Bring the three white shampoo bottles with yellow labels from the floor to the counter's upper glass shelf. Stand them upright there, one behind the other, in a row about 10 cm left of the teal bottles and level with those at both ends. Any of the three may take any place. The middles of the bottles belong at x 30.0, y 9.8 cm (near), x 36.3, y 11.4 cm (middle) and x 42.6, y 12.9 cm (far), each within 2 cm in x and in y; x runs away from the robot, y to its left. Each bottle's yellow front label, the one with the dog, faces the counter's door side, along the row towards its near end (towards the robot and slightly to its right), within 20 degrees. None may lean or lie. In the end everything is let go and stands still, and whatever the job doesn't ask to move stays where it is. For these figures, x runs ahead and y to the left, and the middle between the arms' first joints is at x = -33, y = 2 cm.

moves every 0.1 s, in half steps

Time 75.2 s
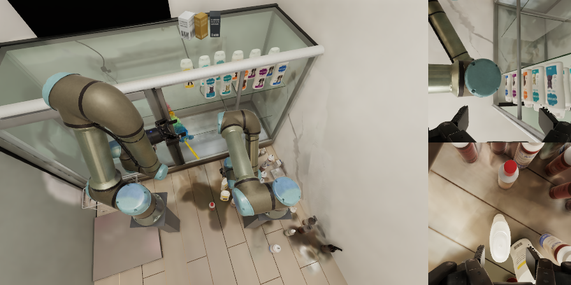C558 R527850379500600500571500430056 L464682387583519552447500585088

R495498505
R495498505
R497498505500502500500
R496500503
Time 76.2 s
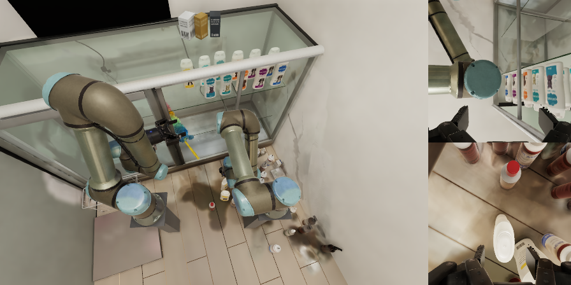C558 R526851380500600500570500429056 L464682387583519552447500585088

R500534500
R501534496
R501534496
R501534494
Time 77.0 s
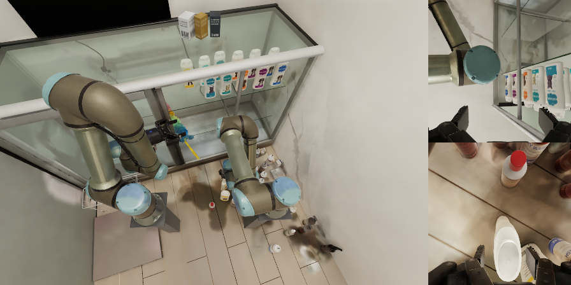C558 R526862381500600500571501429056 L464682387583519552447500585088

R501534494
R503528493
R501516496
R501506496
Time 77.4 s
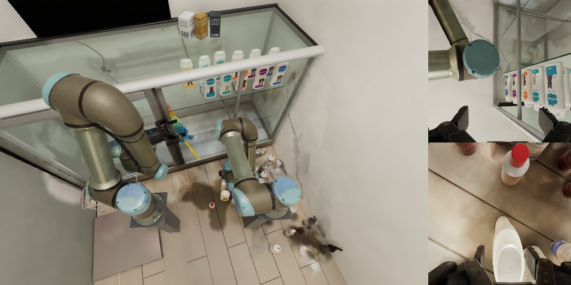C558 R526866380500600500571500429056 L464682387583519552447500585088

R501504496500498500460
R501504496500498500460
R501504496500498500460
R502502498498500500462
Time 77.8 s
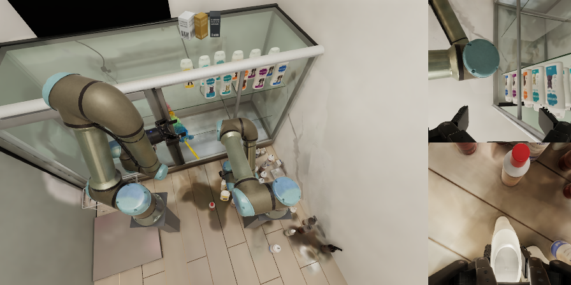C558 R526867380500600501571501430037 L464682387583519552447500585088

R502502498498500500463
R501502496498500498463
R500490498
R500478498
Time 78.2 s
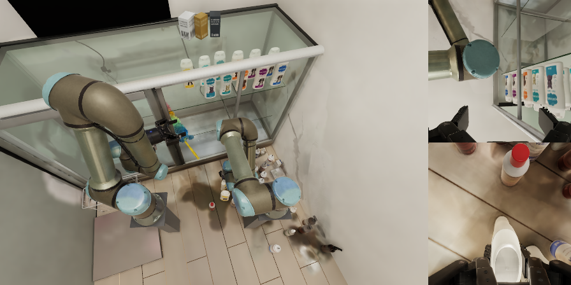C558 R526866380500600500571500430037 L464682387583519552447500585088

R502468498
R500466500
R500466502
R500466502
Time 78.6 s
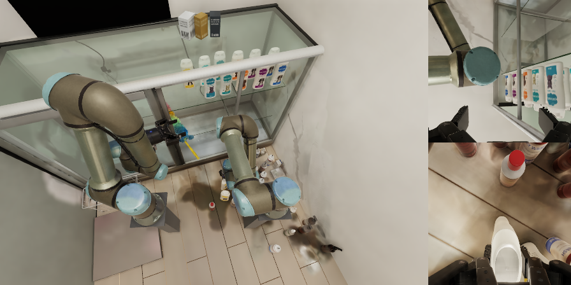C558 R526860380500600499571499430037 L464682387583519552447500585088

R500466502
R500466500
R500478502
R500490500
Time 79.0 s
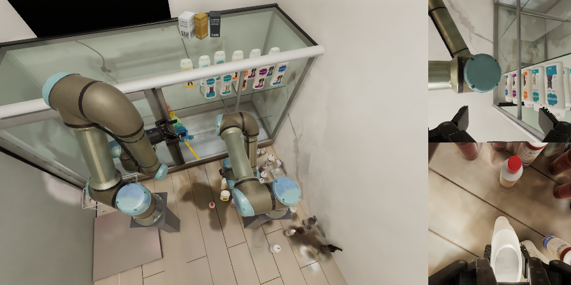C558 R526855380500600499571499430037 L464682387583519552447500585088

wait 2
R499494506500502500490
R494482522500506500490
R486464541500512500490
R476442564502520500490
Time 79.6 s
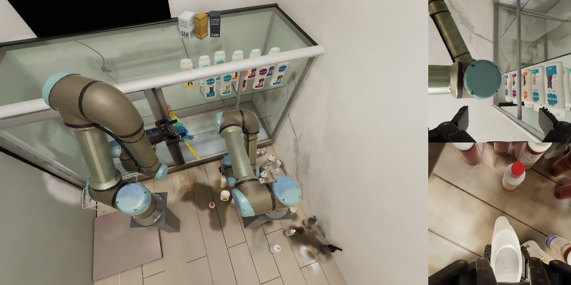C558 R524851385500600500568499426037 L464682387583519552447500585088

R468420579500526500490
R464398588500530500490
R459378593500534500490
R452358591502538500490
